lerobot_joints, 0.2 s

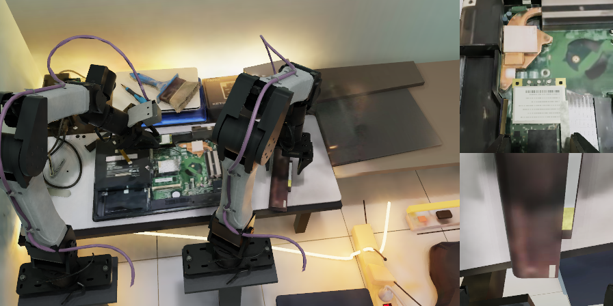R joints -37 98 67 -73 5 -22, 180 -336 87, -25 7 -96, -26 -97 0, 69. L joints -16 99 60 -35 43 66, 297 -30 100, 0 -71 -70, -100 -1 2, 29. Camera -380 -131 952, 58 -8 -81, -12 -99 0
{"right_j1.pos": -37.2, "right_j2.pos": 98.0, "right_j3.pos": 66.7, "right_j4.pos": -72.9, "right_j5.pos": 5.5, "right_j6.pos": -21.7, "right_grip.pos": 77, "left_j1.pos": -16.5, "left_j2.pos": 99.3, "left_j3.pos": 60.3, "left_j4.pos": -35.2, "left_j5.pos": 43.1, "left_j6.pos": 65.9, "left_grip.pos": 32}

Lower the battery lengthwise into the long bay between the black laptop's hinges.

{"right_j1.pos": -37.2, "right_j2.pos": 98.0, "right_j3.pos": 66.7, "right_j4.pos": -72.9, "right_j5.pos": 5.5, "right_j6.pos": -21.7, "right_grip.pos": 78, "left_j1.pos": -16.2, "left_j2.pos": 100.7, "left_j3.pos": 60.7, "left_j4.pos": -34.8, "left_j5.pos": 42.1, "left_j6.pos": 66.3, "left_grip.pos": 0}
